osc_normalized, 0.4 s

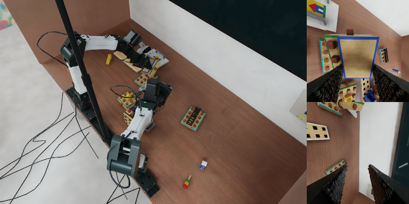R 328 -82 232, 84 26 -48, 50 -1 87, 49. L 403 169 159, 47 -43 -77, 5 -86 51, 63. Camera -168 -549 1070, 38 44 -81, 76 -65 0

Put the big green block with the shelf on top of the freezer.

[-0.002, 0.003, -0.001, 0.000, 0.000, 0.000, -0.06, 0.035, -0.053, 0.025, 0.022, -0.113, -0.125, 0.51]
